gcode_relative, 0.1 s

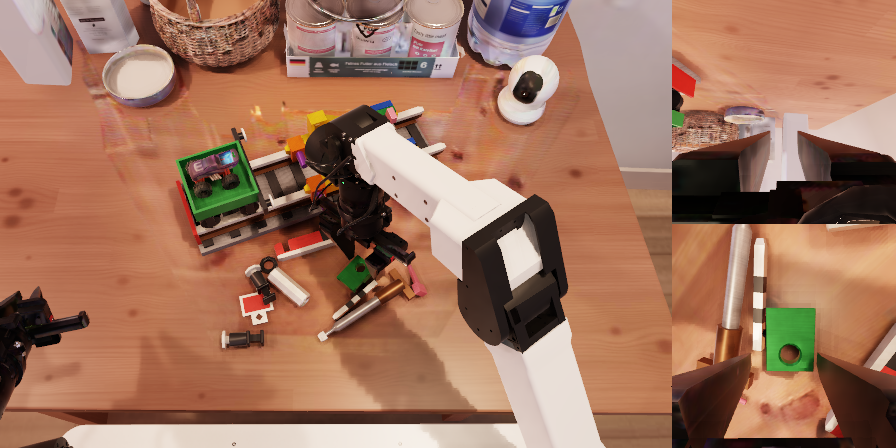R 313 -59 31, -28 -10 -96, 66 70 -26, 49. L 206 349 150, 79 19 -59, -24 97 -1, 21. Camera 3 -4 784, 45 -2 -90, 2 -100 3

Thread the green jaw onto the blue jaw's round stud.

T1 G91 G1 X0.1 Y-0.2 Z-0.8 A0.0 B0.3 C0.0 S23.1
T2 G91 G1 X0.0 Y0.0 Z0.0 A0.0 B0.0 C0.0 S19.9
